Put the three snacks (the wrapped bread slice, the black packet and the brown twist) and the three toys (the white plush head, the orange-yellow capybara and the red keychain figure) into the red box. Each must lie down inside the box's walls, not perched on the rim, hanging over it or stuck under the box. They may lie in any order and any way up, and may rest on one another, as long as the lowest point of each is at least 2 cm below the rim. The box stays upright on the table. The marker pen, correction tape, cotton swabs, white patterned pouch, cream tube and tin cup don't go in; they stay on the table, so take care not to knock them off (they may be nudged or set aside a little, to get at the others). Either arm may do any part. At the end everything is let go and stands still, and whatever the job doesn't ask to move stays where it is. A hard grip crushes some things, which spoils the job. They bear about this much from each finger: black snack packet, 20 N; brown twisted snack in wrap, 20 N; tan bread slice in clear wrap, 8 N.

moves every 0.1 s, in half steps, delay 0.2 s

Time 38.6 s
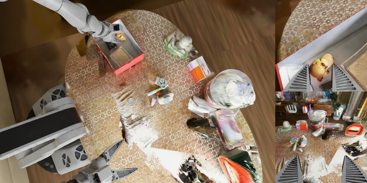C581 R496705217571563531542498409119e355652173 L477770384533590528509527404060e407619355

hold
L502512499
L500524500
L500520500
L502508499500500497516
L504500499500500497516
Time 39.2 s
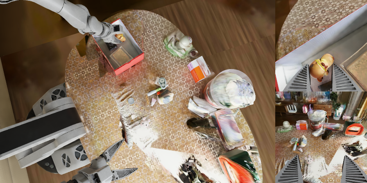C581 R496705217571563531542498409119e355652173 L477773384533590528509526404060e407620353

L501500502500500500510
L501498504
L501498504
hold
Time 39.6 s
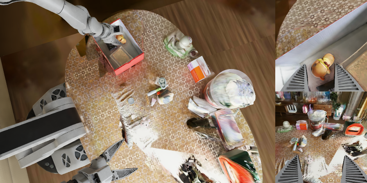C581 R496705217571563531542498409119e355652173 L477774383533590528510526404074e407621353

hold
L496470498
L490442493
L479408498
L471388502
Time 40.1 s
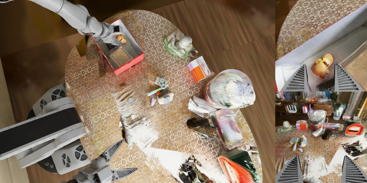C581 R496705217571563531542498409119e355652173 L477772382533590527509526404074e407620354

L468380511
L465380517
L460384527
L457386535
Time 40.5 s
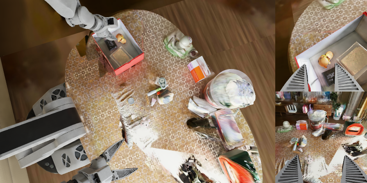C581 R496705217571563531542498409119e355652173 L471749381533590527509526404074e394602364

L451392547
L447398553
L468440537
L489478516
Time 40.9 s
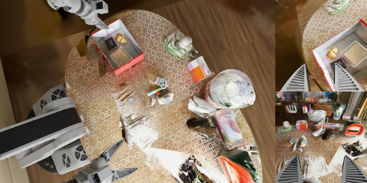C581 R496705217571563531542498409119e355652173 L462728388533590527509526404074e376590369

L496498501
L496502501
L496502501
L496502501
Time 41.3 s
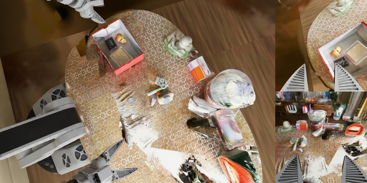C581 R496705217571563531542498409119e355652173 L459723391533590528510526404074e369588369

hold
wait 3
R500498500500500500460
R500498500500500500460
R500500500500500500460
